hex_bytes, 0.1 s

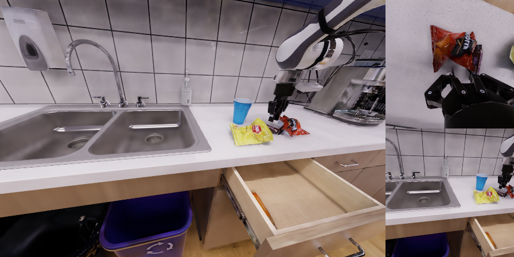R 415 211 560, 1 100 -2, -87 0 -49, 40. Camera 441, 2 46 89, 100 -5 0

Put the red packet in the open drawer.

88E8277FE7F7801758888
